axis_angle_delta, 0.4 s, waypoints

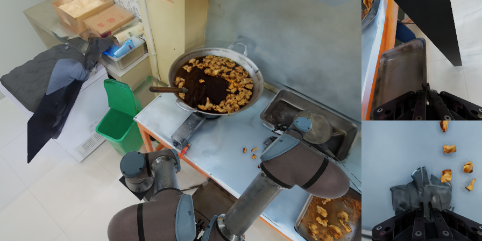R 665 -201 42, 6 1 -100, -25 97 -1, 14. L 33 -92 -35, 52 -27 -81, -84 2 -54, 4. Camera -119 -67 1189, 42 34 -84, 63 -78 0

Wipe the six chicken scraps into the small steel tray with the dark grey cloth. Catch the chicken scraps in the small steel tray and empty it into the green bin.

right position: -9.1 0.2 0.0; rotation: -0.27 0.96 0.00 4.1; gripper: 0.0
left rotation: -0.50 0.85 -0.17 0.1; gripper: 0.0
